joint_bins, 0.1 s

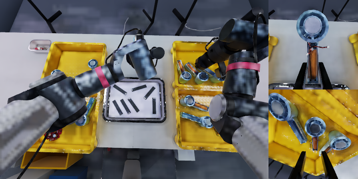R joints -52 -24 -24 -66 -10 93 46, 444 -366 100, 12 -2 -99, -51 85 -8, 38. L joints -66 11 -50 -70 5 74 22, 470 -25 112, 57 2 -82, 3 -100 0, 26. Camera 137 -11 622, 28 1 -96, 3 -100 0

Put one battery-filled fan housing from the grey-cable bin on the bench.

128 128 128 128 128 128 128 208 128 126 127 131 127 126 128 0
